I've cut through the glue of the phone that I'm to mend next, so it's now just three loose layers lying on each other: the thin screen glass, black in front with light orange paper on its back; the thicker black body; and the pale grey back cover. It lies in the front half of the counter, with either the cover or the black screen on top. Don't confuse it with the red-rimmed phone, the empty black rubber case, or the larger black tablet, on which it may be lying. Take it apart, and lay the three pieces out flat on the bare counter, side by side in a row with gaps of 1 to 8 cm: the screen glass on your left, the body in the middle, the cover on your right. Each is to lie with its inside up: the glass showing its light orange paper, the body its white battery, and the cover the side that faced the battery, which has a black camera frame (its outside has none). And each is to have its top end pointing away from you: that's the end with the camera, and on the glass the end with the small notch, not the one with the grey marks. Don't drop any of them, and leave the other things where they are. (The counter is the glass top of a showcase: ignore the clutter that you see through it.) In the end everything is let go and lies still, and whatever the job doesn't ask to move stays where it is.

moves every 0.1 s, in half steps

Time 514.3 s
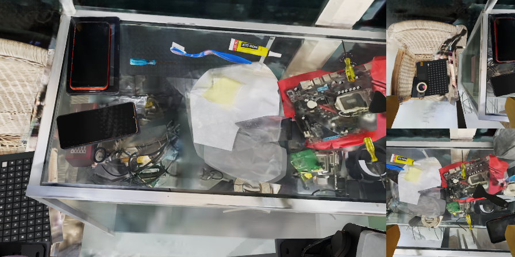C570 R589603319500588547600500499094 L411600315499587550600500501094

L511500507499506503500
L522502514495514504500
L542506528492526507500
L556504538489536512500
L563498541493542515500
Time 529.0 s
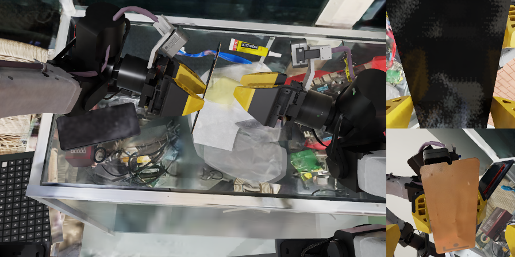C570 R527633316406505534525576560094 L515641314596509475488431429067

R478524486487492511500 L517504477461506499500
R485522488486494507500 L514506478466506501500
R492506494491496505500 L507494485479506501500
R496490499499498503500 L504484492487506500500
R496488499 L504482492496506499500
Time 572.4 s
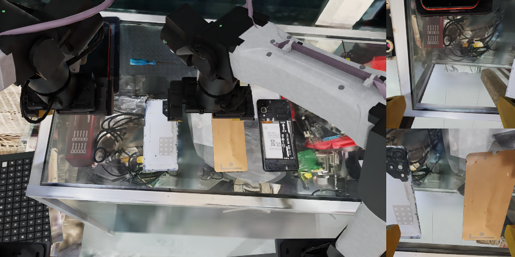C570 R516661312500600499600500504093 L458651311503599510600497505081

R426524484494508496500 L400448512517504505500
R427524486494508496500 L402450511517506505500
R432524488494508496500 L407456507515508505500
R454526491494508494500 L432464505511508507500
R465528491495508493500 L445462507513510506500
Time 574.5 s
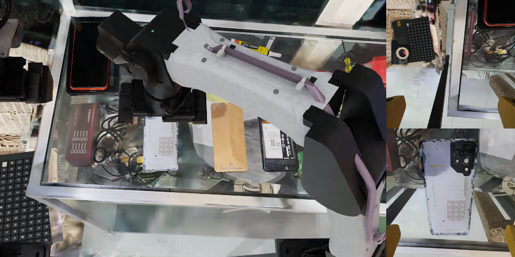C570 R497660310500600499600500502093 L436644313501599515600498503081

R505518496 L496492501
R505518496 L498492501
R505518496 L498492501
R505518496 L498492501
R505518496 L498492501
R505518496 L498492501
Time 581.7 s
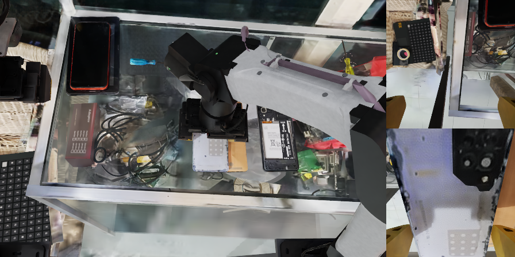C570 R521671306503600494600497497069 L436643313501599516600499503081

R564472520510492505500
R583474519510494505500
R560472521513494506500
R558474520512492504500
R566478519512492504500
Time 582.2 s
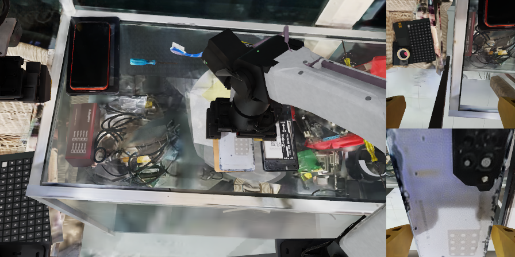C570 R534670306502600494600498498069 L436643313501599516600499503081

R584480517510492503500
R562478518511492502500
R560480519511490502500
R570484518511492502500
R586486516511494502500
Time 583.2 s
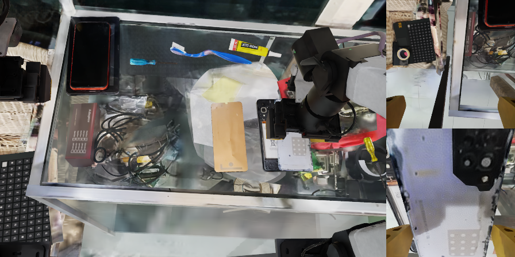C570 R563671307499600494600501496069 L436643313501599516600499503081

R562490514512488498500
R569496514512488498500
R579498512510490499500
R564494513509490497500
R546502511508490497500
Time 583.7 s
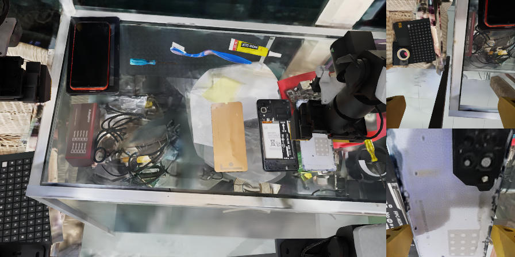C570 R575672308498600495600502498069 L436643313501599516600499503081

R534510507506490498500
R531516504503492497500
R526518501499494498500
R523516500499494496500
R522514503
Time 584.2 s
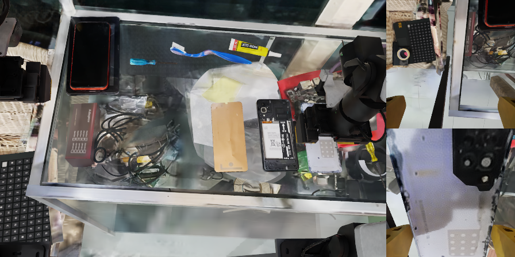C570 R578676308498600494600502500069 L436643313501599516600499503081

R517512505
R515514505
R513516502
R513514500
R513514500
R513514500
R513514500
R513514500
R513514500
R513514500
R513514500
R513514500
R513514500
R513514500
R513514500
R513514500
R513514500
R513514500
R513514500
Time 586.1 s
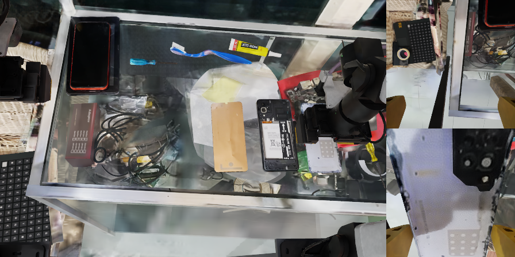C570 R579677308498600495600502501069 L436643313501599516600499503081

R506488511506500498514
R500462519508500499512
R500450519510500499507
R504438524513500500500
R496406531519502500500
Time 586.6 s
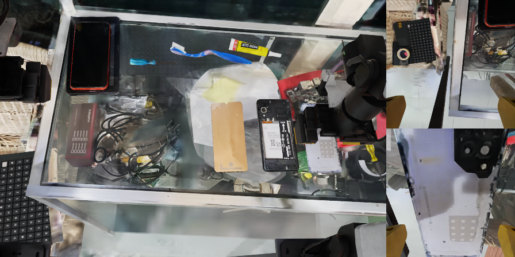C570 R579674307498600492600502501081 L436643313501599516600499503081

R490380531521504499500
R477364542530504500500
R466360553537502502500
R459364553539502501500
R459366551540502501500
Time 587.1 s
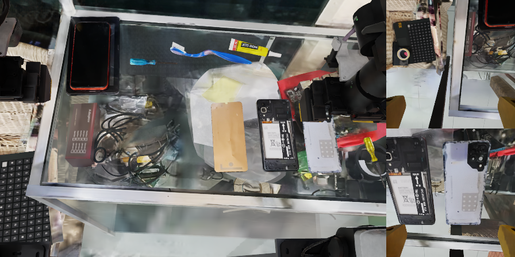C570 R573650312498600504600502502081 L436643313501599516600499503081

R466386542535502503500
R476404534530504502500
R491444522519504500500
R500468517514502497500
R508482512509502497500
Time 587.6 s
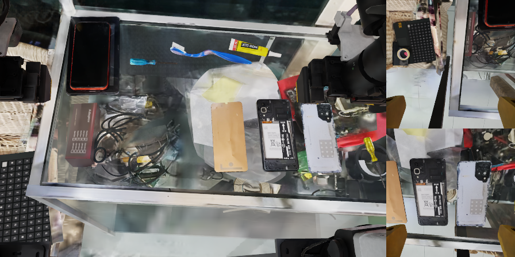C570 R568641315497599512600503502081 L436643313501599516600499503081

R510488511509500495500
R511494513507500495500
R513500512504500494500
R512502511504500494500
R512500509504500494500
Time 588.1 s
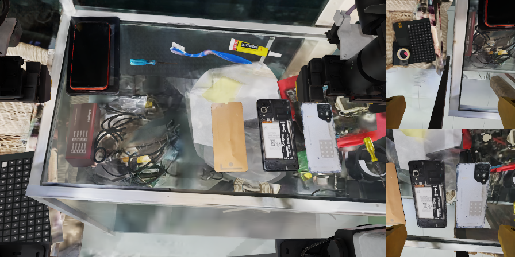C570 R569642316497599513600502502081 L436643313501599516600499503081

R513496506505500496500
R513496506
R511496507
R508494506
R508494506
R508494506
R510494505
R510494505
R508494506
R508494506
R508494506
R508494506
R508494506
R508494504
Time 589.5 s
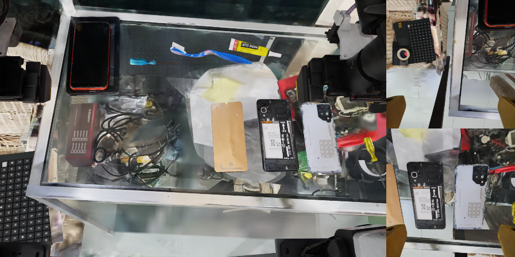C570 R569642317498599514600501503081 L436643313501599516600499503081

R505494502
R503496501
R501496502
R500496500
R500496500
R500496500
R500496500
R500496500
R500496500
R500496500
R500496500
R500496500
R500496500
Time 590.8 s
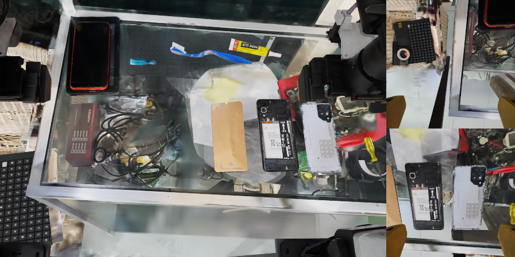C570 R570642317499599514600501503081 L436643313501599516600499503081

hold
hold
hold
hold
hold
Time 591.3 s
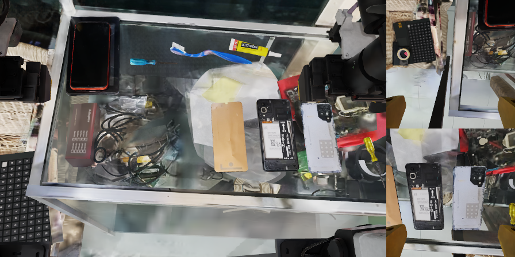C570 R570641317499599515600501503081 L436643313501599516600499503081

hold
hold
hold
hold
hold
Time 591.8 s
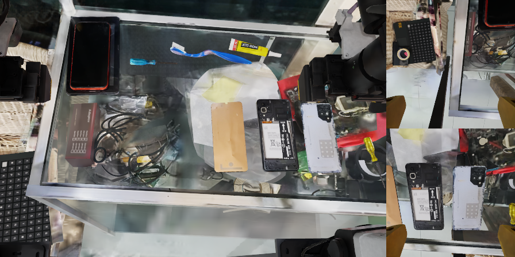C570 R570641317499599515600501503081 L436643313501599516600499503081

done
